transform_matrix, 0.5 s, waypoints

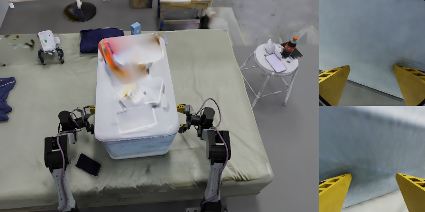R 471 -192 157, 22 98 0, 98 -22 1, 93. L 507 200 136, 29 -96 -1, -96 -29 7, 94. Camera -245 -8 1354, 55 -8 -83, -8 -100 4
right matrix: -0.011 0.975 0.220 0.471 -0.002 -0.220 0.976 -0.192 1.000 0.010 0.004 0.157; gripper: 0.093
left matrix: 0.071 -0.955 0.287 0.507 0.013 -0.286 -0.958 0.200 0.997 0.072 -0.008 0.136; gripper: 0.094

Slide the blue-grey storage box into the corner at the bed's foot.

right matrix: 0.025 0.977 0.210 0.460 -0.007 -0.210 0.978 -0.184 1.000 -0.026 0.002 0.154; gripper: 0.094
left matrix: 0.050 -0.969 0.240 0.477 0.008 -0.240 -0.971 0.167 0.999 0.051 -0.004 0.145
